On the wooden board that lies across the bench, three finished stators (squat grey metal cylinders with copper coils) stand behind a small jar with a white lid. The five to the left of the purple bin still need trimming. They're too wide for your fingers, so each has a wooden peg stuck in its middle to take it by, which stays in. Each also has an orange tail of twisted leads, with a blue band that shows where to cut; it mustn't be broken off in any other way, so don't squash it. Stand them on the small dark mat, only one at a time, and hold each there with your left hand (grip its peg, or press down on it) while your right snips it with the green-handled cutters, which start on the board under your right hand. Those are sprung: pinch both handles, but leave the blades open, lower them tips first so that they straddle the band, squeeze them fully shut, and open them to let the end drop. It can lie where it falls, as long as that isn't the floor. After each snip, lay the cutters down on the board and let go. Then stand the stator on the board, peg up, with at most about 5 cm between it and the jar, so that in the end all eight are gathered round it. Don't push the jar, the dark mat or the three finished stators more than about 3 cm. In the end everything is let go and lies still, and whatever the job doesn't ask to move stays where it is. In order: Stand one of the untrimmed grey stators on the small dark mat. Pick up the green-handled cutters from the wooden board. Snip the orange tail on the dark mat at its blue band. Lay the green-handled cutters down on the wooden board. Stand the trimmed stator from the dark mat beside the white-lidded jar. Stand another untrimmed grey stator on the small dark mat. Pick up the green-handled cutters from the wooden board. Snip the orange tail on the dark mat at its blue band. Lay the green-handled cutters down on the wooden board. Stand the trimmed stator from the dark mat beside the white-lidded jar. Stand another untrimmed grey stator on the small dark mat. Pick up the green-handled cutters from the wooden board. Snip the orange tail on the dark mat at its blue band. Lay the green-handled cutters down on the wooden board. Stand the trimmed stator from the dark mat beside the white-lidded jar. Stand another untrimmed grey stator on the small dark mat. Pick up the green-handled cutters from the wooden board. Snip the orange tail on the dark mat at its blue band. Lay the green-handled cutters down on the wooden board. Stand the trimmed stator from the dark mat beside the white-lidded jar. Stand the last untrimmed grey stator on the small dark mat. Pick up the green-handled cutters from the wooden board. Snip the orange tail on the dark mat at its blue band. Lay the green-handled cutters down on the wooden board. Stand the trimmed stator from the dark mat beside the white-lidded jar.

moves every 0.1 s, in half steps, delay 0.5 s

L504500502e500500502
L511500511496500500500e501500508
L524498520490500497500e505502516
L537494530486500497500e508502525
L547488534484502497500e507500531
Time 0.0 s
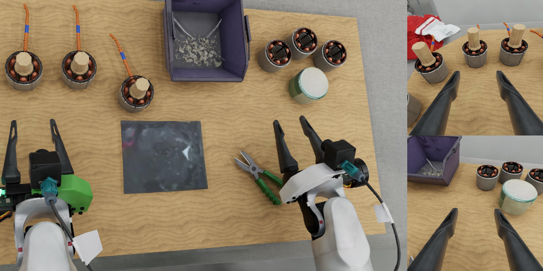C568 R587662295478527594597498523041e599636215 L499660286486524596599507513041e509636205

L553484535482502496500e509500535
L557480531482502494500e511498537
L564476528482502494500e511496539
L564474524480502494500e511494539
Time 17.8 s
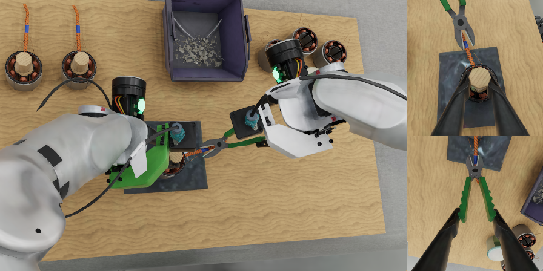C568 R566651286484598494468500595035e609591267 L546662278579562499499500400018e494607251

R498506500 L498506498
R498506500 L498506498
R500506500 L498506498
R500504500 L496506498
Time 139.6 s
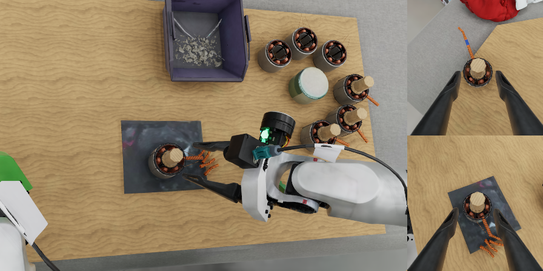C568 R546656277425562524531500595040e616612256 L474656275450562561577500563040e497633205

R488516501 L495514510
R490512499 L497508508
R494508499 L499504506
R494508499 L499506506
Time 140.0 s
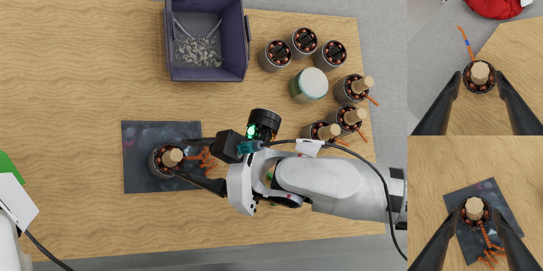C568 R543660279425562524531500595040e612615257 L472660277450562561577500563040e500634207

R494506497500500500492 L499504506502500500492e511502509
R498502496500500500492 L500500504502500500492e511502507
R500502498500500500484 L502500502500500500484
R500502498500500500484 L502500502500500500484
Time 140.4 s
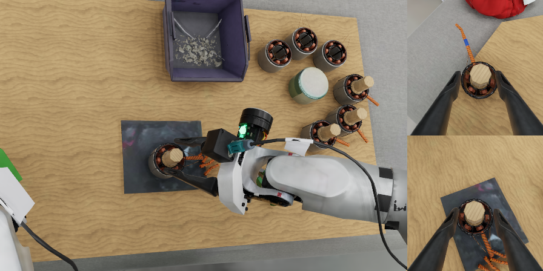C568 R541662279425562524531500595040e610616257 L471662278450562560577500564040e501635209

R500502498500500500484 L502500504500500500484
R498502498500498500487 L502500502502500500487
R498502498500498500488 L502500502500502500488
R500500498500500500492 L502500500500502500492
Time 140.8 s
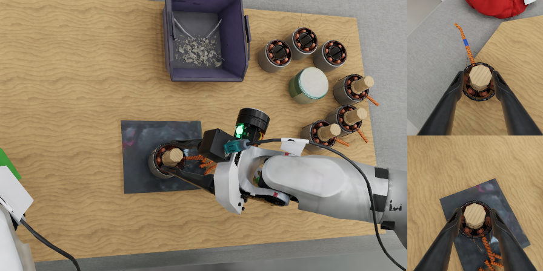C568 R541663279425562525531500595027e609616257 L471663278450562560577501564027e503635210

R500500498500500500492 L500500500500500500492
R504490498500500500492 L500492500500500500492
R506478501 L500484500
R508470505 L500480500
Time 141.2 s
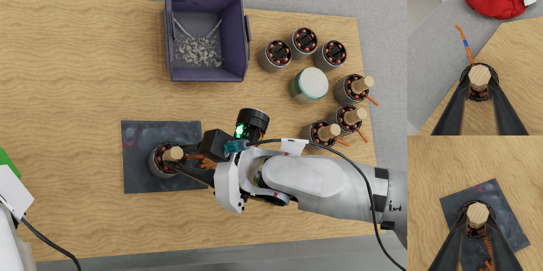C568 R541663279425561524531500595019e609616257 L471663279450561561577500564019e503635210

R507470507 L500482500
R508470505 L498482500
R508468505 L498480500
R503480506 L498488500
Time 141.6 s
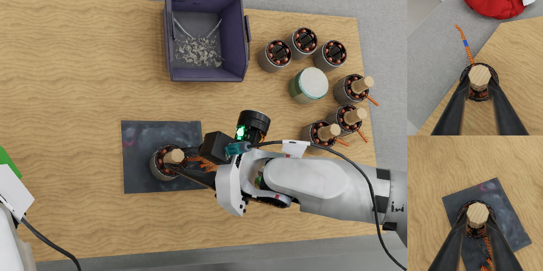C568 R541662279425562524531500595019e610616257 L471662279450562561577500564019e503635210

R501492506 L498496500e508502503
R500496504
R500496504
R500496504
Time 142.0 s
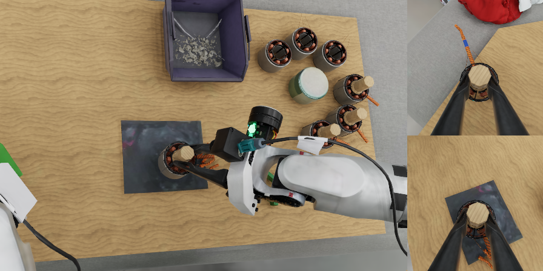C568 R543657279425562524531500595019e613613257 L471658279450562561577500563019e502635210

R500496504
R500496502
hold
hold
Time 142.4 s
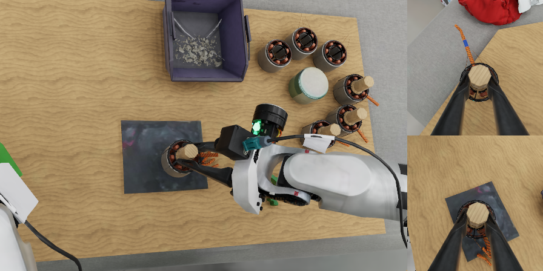C568 R543655279425562524531500595019e614612257 L471657278450562561577500563019e503635210

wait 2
R500500502500502502490e500502498
R503498508500510504490e503508492
R511498517497520506490e510518483
R518498524497528508490e512524475
R531500531497536508490e517528467
R545504536497544508490e520530462
R563508538497550506490e522528456
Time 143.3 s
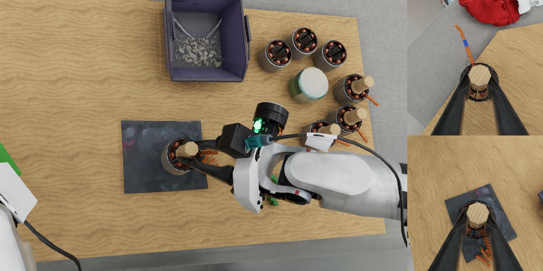C568 R543654280425561526533500595019e614613257 L471657279450562561577500563019e503635210

R579512537496552502490e524526452
R593516533494552497490e523522450
R602518525494552495490e523518448
R605520518497550494490e522512452
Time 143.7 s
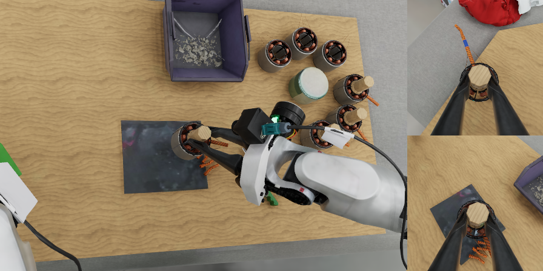C568 R548654286430557543554503584019e617617251 L471657279450562561577500563019e503635210

R599518511497546492490e520508458
R588514504497538492490e515504463
R566510498497528494490e513502471
R540508498498516496490e508500483
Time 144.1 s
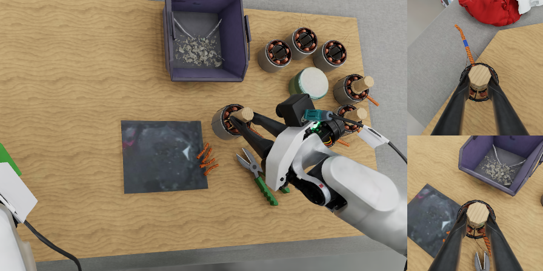C568 R569656295454558567584505553019e622622241 L471657279450562561577500563019e503635210

R514504497e503500492
R504502498
hold
hold
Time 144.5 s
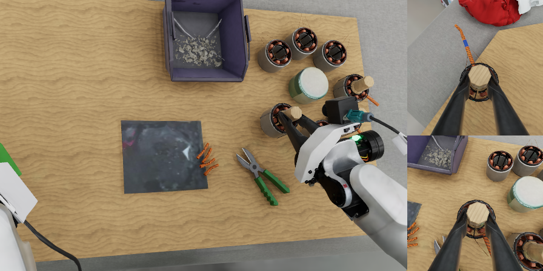C568 R587659297478561576596501527019e625624234 L471657279450562561577500563019e503635210

hold
R502508500500512498490 L512500501500506500490
R504516500500524500490 L524500500500514500490
R498520498498522502490 L530504499500518498490
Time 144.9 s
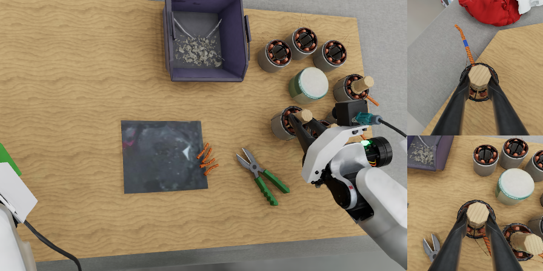C568 R589659297480561576597500525019e626624232 L471657279450562561577500563019e503635209

R498516500500518500490 L530504499500518500490
R498512500500510500490e473522484 L528502501500520500490
R498508500e476520480 L528502499498522500490
R500508496498502502523 L528500499498524502490
R500502498500500500523 L530502499500524500490
R498502500500500500516 L530502499500526500490
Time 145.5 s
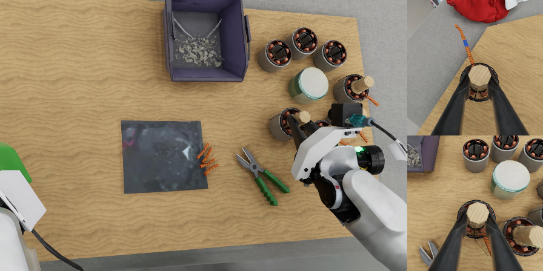C568 R590662297493561579600500509019e622627231 L477657279457561567584500554019e503635207

Re485510489 L530502499500528500490
R499496488e490510477 L528502499500528500490
R502494476 L528502499498528500490
R502490474500492500500 L530502499500530500490
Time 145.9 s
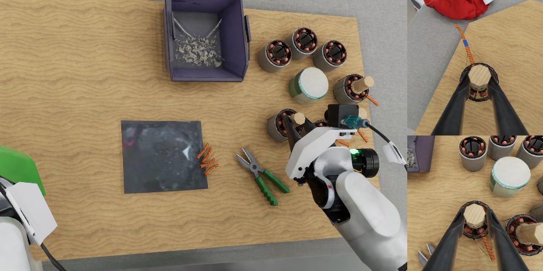C568 R590663297494561579600500508039e619629228 L483657279469561573592500539019e502635205

R500492474502484498500 L530502499500530500490
R498498474506480499500e507498465 L528502499498530500490
R498502474506478501500e507498465 L530502499500532500490
R497506472504476502500 L530502499500532500490
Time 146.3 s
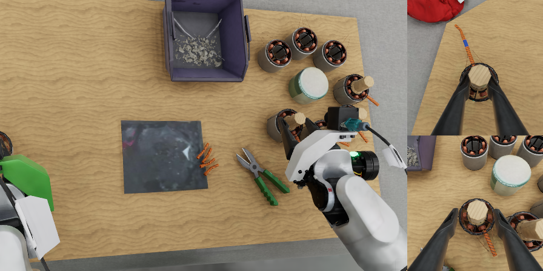C568 R589662295494561579600501508040e618630226 L489657279485561578598500519019e499634203

R499506472506472501500 L528502499500532500490
R498508474508472501500 L528502501500534500490
R496508476506474501500 L528502501500534500490
R496510476504476500500 L530500499500534500490
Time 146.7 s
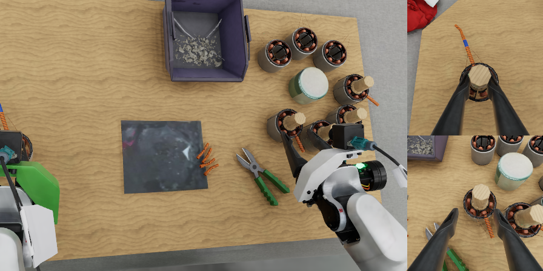C568 R589661289482559579598501522040e622629221 L495657279503561579600500496019e496633202

R498510478504476500500 L530500499500534500490
R498510482504478500500 L528500501500534500490
R497510484504482500500 L528500501500532500490
R497510484504484500500 L528500499500532500490
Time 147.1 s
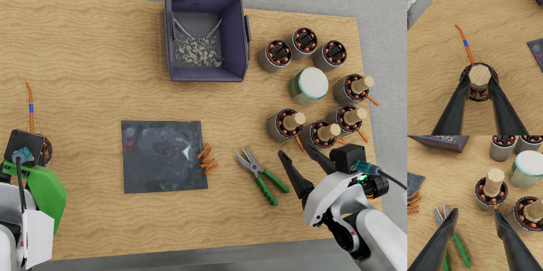C568 R588662284467554577592501539040e625626217 L500657279521561576597500474019e493631203

R497508486502484500500 L528500499500534500490e472484524
R499508488502486500500 L528500501500534500490e467480527
R499506488502488500500 L526502498500534500490
R497506488502490498500 L528500499500532500490
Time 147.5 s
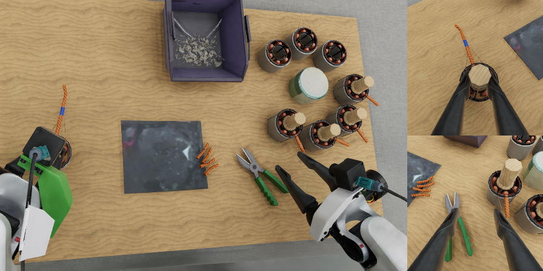C568 R586664280452551572584501555040e628624216 L507657279541562567585500448019e489630207

R497506490502492498500 L528500499500530500490
R499506490502492500500 L528500499500530500490e481482534
R499506492500492500500 L528500499500530500490e480478538
R499506492500494498500 L524500500500530500490
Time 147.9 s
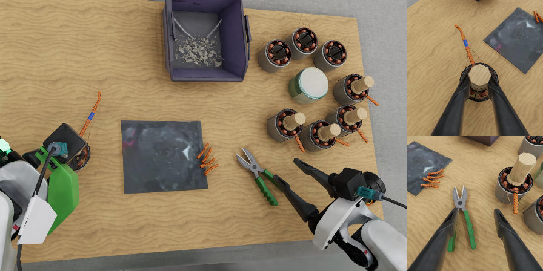C568 R586665277445549568578501563040e629623216 L514657279557562555569500428019e484627212

R499504494502494498500 L528500501498530498490
R499506494 L528500501500528500490
R499506494500496500500 L524500500500528502490
R499504492 L526500498500526500490
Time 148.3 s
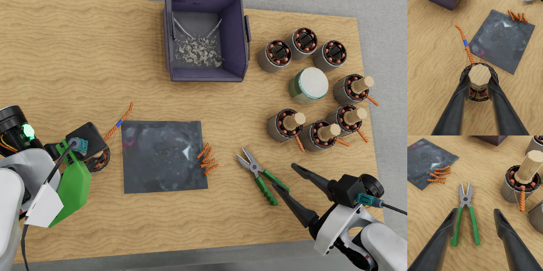C568 R586666275442547566575501566040e630623216 L519657278567562542553500415019e483625218

R499504492500494498500 L524500500500524500490
R499504494 L524500498500524502490
R499504494 L526500500500522502490
R499504494 L528500501500520500490
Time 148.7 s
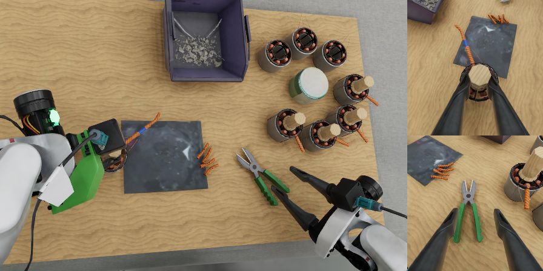C568 R585666274440547564573500568040e630623216 L525657278574561526534500406019e481621226

R499504494 L526500500500520500490
R497504494 L524500500500516500490
R497504494 L524500500500514500490
R498502496 L522500500500510498490
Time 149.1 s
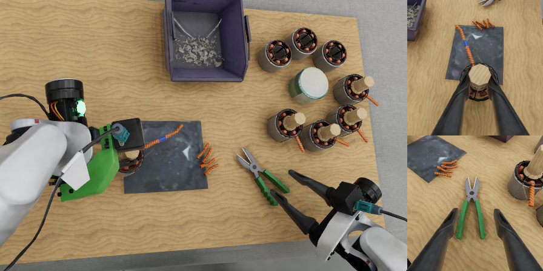C568 R585667273438547563571500570040e630622216 L531657278578562511514500401019e481614236

L520500502
L518504500
L516504499e511486517
L514506499e510482519
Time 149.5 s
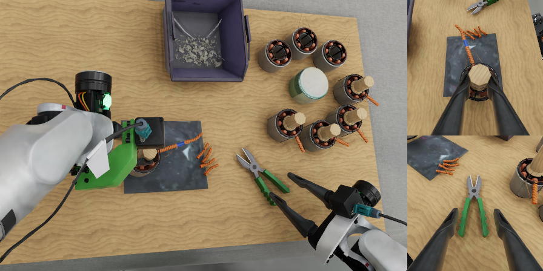C568 R585668272438547563571500570040e630622215 L536657277579562502502500400019e484612242

L512504501
L510504499
L510506501
L508508501
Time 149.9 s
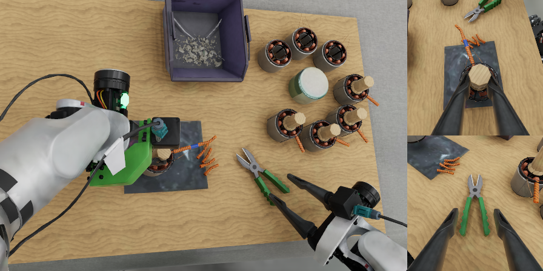C568 R585668272438547563571500570040e630622215 L541658277579561500500500400019e487611245

L506508499e511490513
L504508498e511486513
L504504502
L504504500
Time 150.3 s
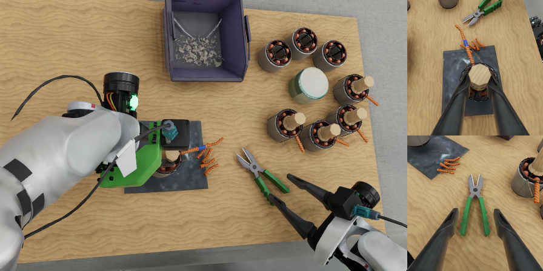C568 R585668272438547563571500570040e630622215 L543658278579561500499501400019e489609247

L502504500
L502506498
L502508498
L502508498e509492509
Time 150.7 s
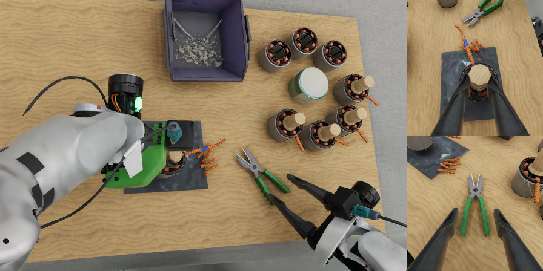C568 R585668272438547563571500570040e630622215 L544659278579561499499500400019e491608249

L500506498e509488511
L500502502
L500504502
L500506500
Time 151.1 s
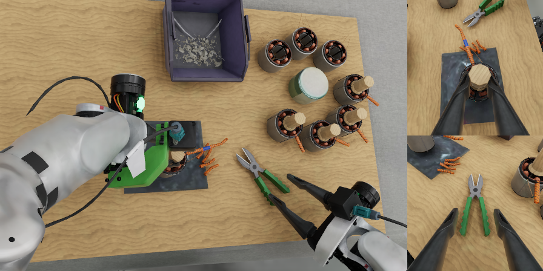C568 R585668272438547563571500570040e630622215 L545660278579561500499501400019e492608249

L500508498
L500508498
L500508500
L498510498
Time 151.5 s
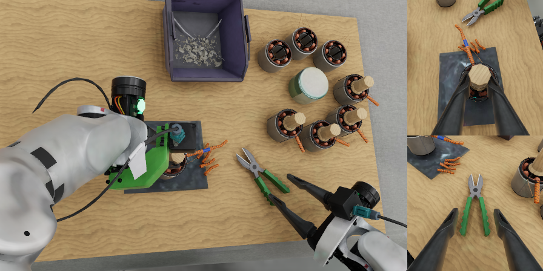C568 R585668272438547563571500570040e630622215 L546661278579561499499500400019e493607250

L498508498e509494507
L500506498e509492507
L500506498
L498506498
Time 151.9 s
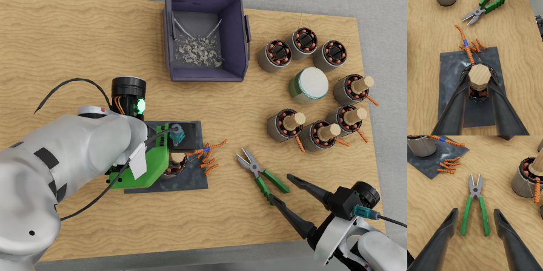C568 R585668272438547563571500570040e630622215 L546662278579561500499501400019e494607251

L496506498
L496506498
L496506498
L496506498
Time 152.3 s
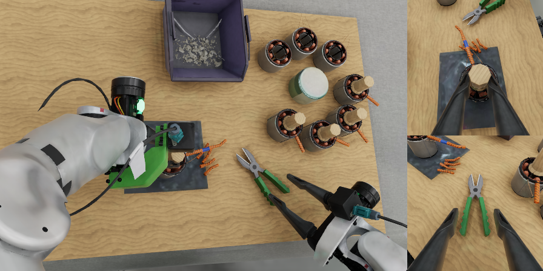C568 R585668272438547563571500570040e630623215 L546662278580561500499500400019e495607252

L496506498
L496506498
L496506498
L496506498
L496506498
L496506498
R500510498 L496506498
R503522494 L496506498
R505524494 L496506498
R504522496 L496506498
R502516498 L496506498
R502512498 L496506498
R502508498 L496506498
R502506498 L496506498
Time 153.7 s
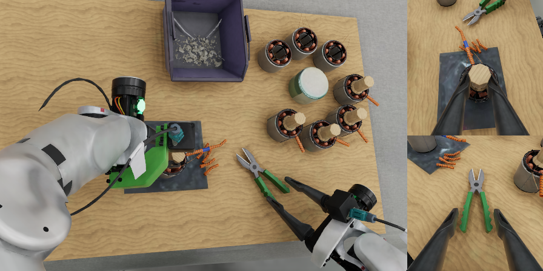C568 R585671271438547563571500570040e629624215 L546662278580560500499500400019e495607252

R502506500 L496506498
R500504500 L496506498
R500502500502498502495 L496506498
R500500500502500502495 L496506498
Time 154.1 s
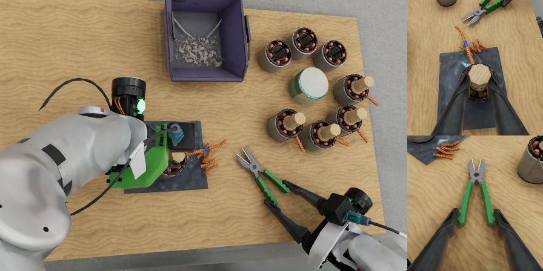C568 R586674270438547563571500570040e628625215 L546662278580560500499500400019e495607252

R500500502500500500495 L496506498
R500500502500500500495 L496506498
R500500502500500500495 L496506498
R500500500500500500495 L496506498
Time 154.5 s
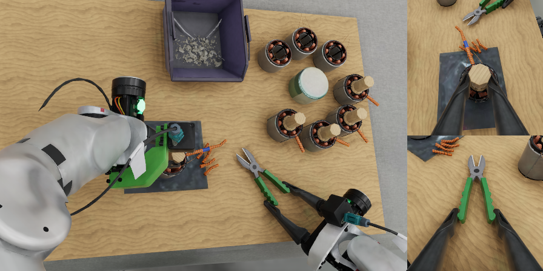C568 R586675270437547562571500571039e627625215 L546662278580560500499500400019e495607252

R500500500500500500508 L496506498
R502488502498498498500 L496506498
R504478502496494496500 L496506498
R506476505495490493500 L496506498
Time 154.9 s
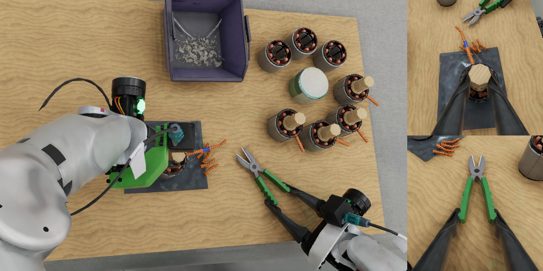C568 R586675270437547563571500571036e627625215 L546662278580560500499500400019e495607252

R507476507493488493500 L496506498
R507474511495486491500 L496506498
R507476511495484489500 L496506498
R507476513493484489500 L496506498
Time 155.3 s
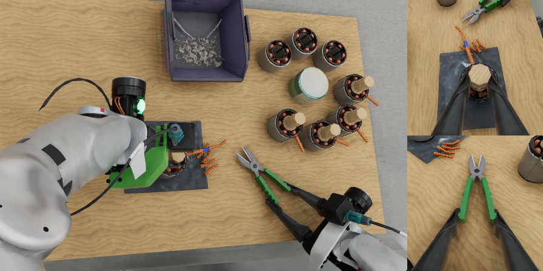C568 R586673270437548561570500572036e628624216 L546662278580560500499500400019e495607252

R505474512493484489500 L496506498
R503474512495484489500 L496506498
R503476514495484489500 L496506498
R503474514495482488500 L496506498
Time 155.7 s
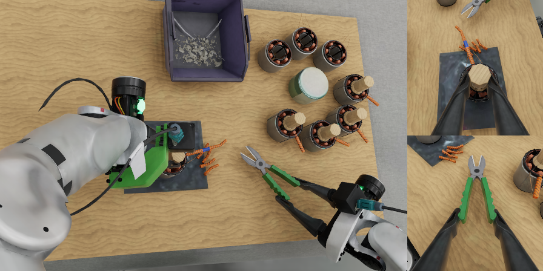C568 R588668271435555552563500578036e632620218 L546662278580560500499500400019e495607252

R501474514495482488500 L496506498
R497476516495482488500 L496506498
R495478516495480486500 L496506498
R493478515495480486500 L496506498
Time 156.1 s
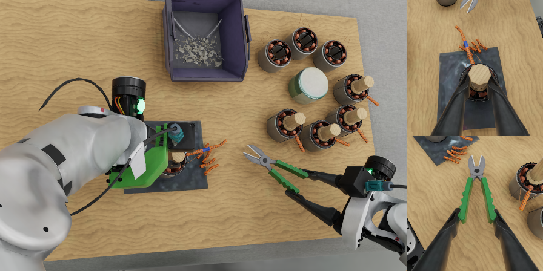C568 R588663274434564540552501586036e636616223 L546662278580560500499500400019e495607252

R491478515495480486500 L496506498
R489478515495478484500e496484540 L496506498
R487480515497478484500e494484544 L496506498
R486482517497480484500 L496506498
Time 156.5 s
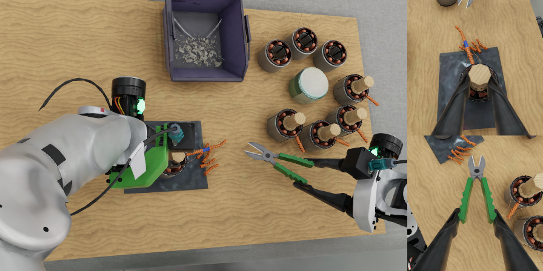C568 R588659276436572527539500592036e636614229 L546662278580560500499500400019e495607252

R482484516497480484500 L496506498
R480486516499478484500 L496506498
R480488516499478484500 L496506498
R479488514499478484500e480484544 L496506498
